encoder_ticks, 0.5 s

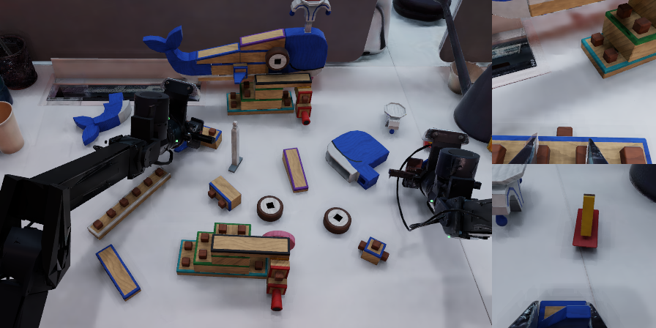R joints -7 130 73 29 4 2, 584 -378 19, 86 -16 -49, -18 -98 0, 31. L joints -13 147 116 4 6 4, 671 120 52, 82 -31 -48, -36 -93 0, 34. Camera 6 2 707, 64 0 -77, 1 -100 1
1968,3526,2881,2381,2092,2070,31,1895,3718,3367,2094,2113,2098,34

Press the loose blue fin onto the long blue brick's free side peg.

1968,3526,2881,2381,2092,2070,19,1895,3718,3367,2090,2111,2098,54
